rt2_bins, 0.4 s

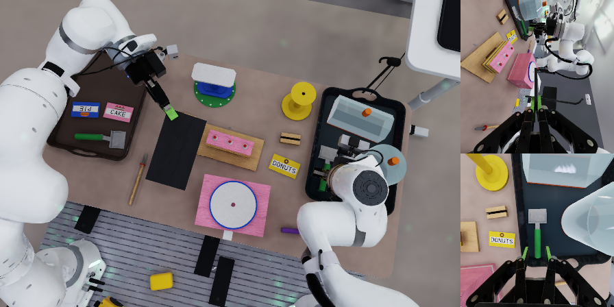R 440 -336 88, 21 -2 -98, -7 -100 0, 43. L 480 147 236, -63 -71 -30, -20 -23 95, 8. Camera 232 -73 1048, 21 5 -98, 22 -98 0

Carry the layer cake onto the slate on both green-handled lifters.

0 128 128 128 128 128 128 129 152 133 120 118 136 185 254
